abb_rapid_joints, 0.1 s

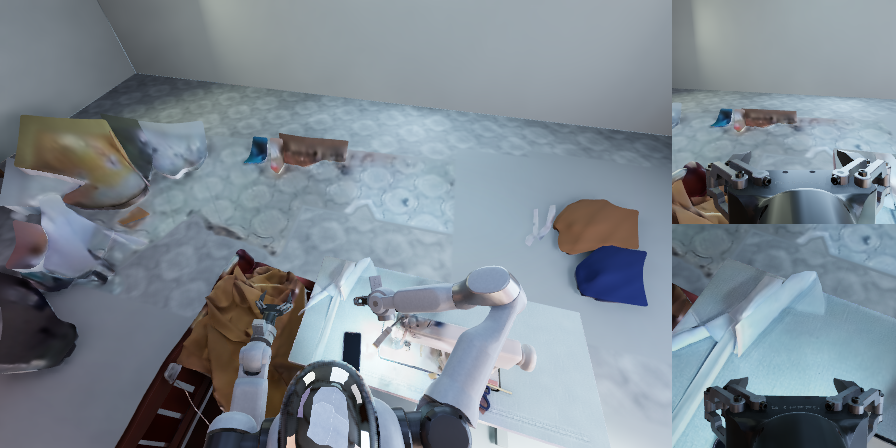R joints -142 -53 72 111 141 -1 44, 502 -170 141, 46 3 -89, 6 -100 0, 102. L joints 85 -79 -33 -116 -11 26 5, 539 206 204, 95 -16 -28, -16 -99 1, 102. Camera -44 -18 1329, 63 -3 -78, -7 -100 -3
T_ROB_R: MoveAbsJ [-141.9,-53.1,72.0,110.6,140.6,-0.5,43.7], vmax, fine, tool0;
T_ROB_R: g_MoveTo 101.8;
T_ROB_L: MoveAbsJ [85.0,-78.7,-33.0,-115.8,-10.6,25.9,5.0], vmax, fine, tool0;
T_ROB_L: g_MoveTo 101.8;

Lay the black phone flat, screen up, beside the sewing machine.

T_ROB_R: MoveAbsJ [-145.2,-57.6,74.1,111.1,143.9,3.9,47.8], vmax, fine, tool0;
